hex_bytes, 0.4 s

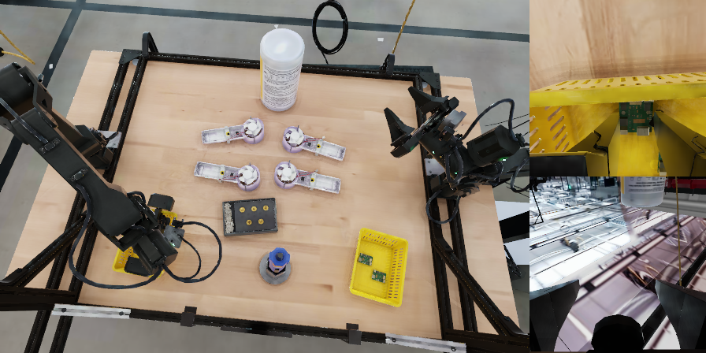R 298 558 396, -65 -20 73, -74 -4 -67, 80. L -251 769 140, -1 100 1, -21 1 -98, 22. Camera 790, 1 93 37, 100 -1 0

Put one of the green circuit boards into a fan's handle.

821B8F7B941EA9B7EE15785674E4A88067F9801D8C
